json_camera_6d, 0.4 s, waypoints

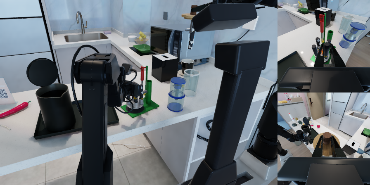R 218 -326 704, -91 -2 40, 37 -45 81, 22. L -16 -34 826, 43 -23 88, 90 20 -39, 17. Camera 533, 0 -87 -49
{"right": {"position": [0.218, -0.326, 0.704], "rotation": [-0.165, -0.891, -0.422, 0.369, -0.453, 0.811], "gripper": 0.022}, "left": {"position": [-0.016, -0.034, 0.826], "rotation": [0.092, -0.953, -0.290, 0.899, 0.204, -0.387], "gripper": 0.017}}

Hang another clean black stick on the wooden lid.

{"right": {"position": [0.219, -0.325, 0.704], "rotation": [-0.165, -0.891, -0.422, 0.371, -0.453, 0.811], "gripper": 0.000}, "left": {"position": [-0.018, -0.042, 0.821], "rotation": [0.096, -0.945, -0.314, 0.898, 0.218, -0.383], "gripper": 0.000}}
